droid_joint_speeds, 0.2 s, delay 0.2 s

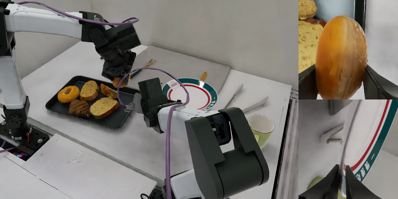R joints 49 62 27 -5 35 -65, 271 -181 131, 83 10 -55, 54 8 84, 6. L joints -52 96 85 -57 -30 -53, 280 57 169, 58 8 -81, 14 -99 0, 40. Camera -313 -374 709, 66 35 -66, 47 -88 0

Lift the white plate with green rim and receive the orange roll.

[-0.66, 0.11, 0.07, 0.15, -1.07, -0.63, 1.00, 0.00, -0.03, 0.01, 0.01, 0.01, 0.04, 0.66]
